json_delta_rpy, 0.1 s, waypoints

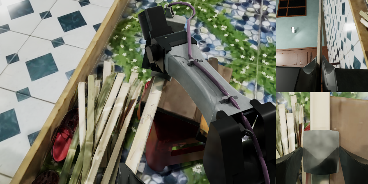R 539 -122 22, 59 -28 -76, -42 -91 1, 65. L 245 27 40, 99 -12 -10, -9 6 -99, 6. Camera 106 16 602, 52 -7 -85, -13 -99 0

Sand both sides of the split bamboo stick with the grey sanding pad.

{"right": {"position": {"x": -66.1, "y": 32.6, "z": 5.3}, "rotation": {"roll": 0.2, "pitch": 1.2, "yaw": -1.8}, "grip": 0.59}, "left": {"rotation": {"roll": 0.3, "pitch": -0.2, "yaw": 0.5}, "grip": 0.00}}
